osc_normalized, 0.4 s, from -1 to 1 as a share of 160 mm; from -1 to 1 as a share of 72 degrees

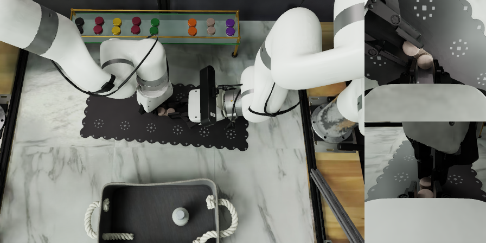R 37 -43 25, 0 94 -34, 100 0 0, 25. L 49 3 20, 0 0 -100, -66 75 0, 26. Camera -340 -81 978, 34 1 -94, 1 -100 -1

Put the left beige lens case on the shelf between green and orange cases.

[0.016, 0.002, 0.002, 0.000, 0.000, -0.006, 0.58, -0.035, -0.008, 0.009, 0.000, 0.000, 0.195, 0.08]
